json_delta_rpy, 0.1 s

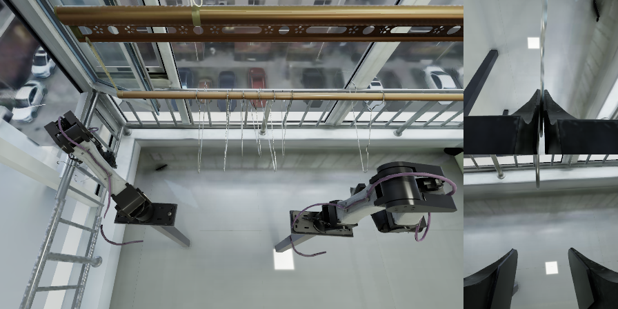R 137 -481 -2, 91 -2 -42, 0 -100 4, 60. L 277 619 -235, -1 18 -98, 100 6 0, 2. Camera -184 -8 857, 46 3 -89, 6 -100 0

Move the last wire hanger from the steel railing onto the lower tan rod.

{"right": {"grip": 0.70}, "left": {"position": {"x": -0.8, "y": -10.6, "z": 3.1}, "rotation": {"roll": 0.1, "pitch": 0.4, "yaw": 0.2}, "grip": 0.00}}
